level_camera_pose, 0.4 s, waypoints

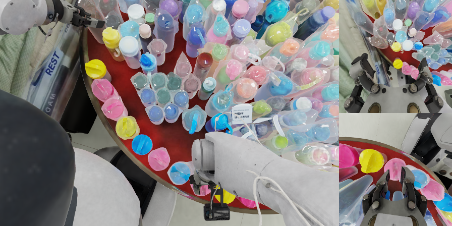R 111 785 -109, 2 90 -44, -100 0 -4, 30. L -238 591 390, 31 82 48, 84 1 -55, 121. Camera 944, 0 99 17, 100 0 0
R528696223502590456400500496030 L440648347531582548584501445121

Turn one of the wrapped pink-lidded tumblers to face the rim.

R528698223501590456400500497001
